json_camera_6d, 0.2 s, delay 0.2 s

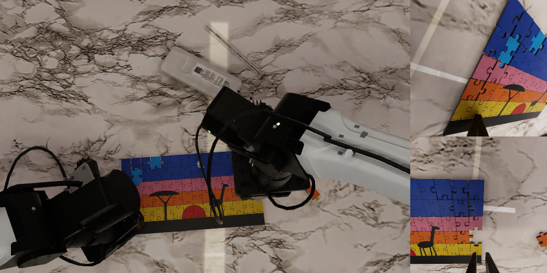R 87 72 838, -3 32 95, 100 -8 6, 9. L -103 128 844, 42 10 90, 72 -63 -27, 0. Camera 859, 2 -32 -95
{"right": {"position": [0.087, 0.072, 0.838], "rotation": [-0.094, -0.944, 0.316, 0.995, -0.080, 0.056], "gripper": 0.009}, "left": {"position": [-0.103, 0.128, 0.844], "rotation": [-0.543, -0.768, 0.339, 0.724, -0.633, -0.273], "gripper": 0.000}}

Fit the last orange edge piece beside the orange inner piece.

{"right": {"position": [0.147, 0.082, 0.819], "rotation": [-0.295, -0.908, 0.297, 0.954, -0.266, 0.136], "gripper": 0.020}, "left": {"position": [-0.109, 0.132, 0.848], "rotation": [-0.546, -0.767, 0.338, 0.736, -0.631, -0.244], "gripper": 0.000}}
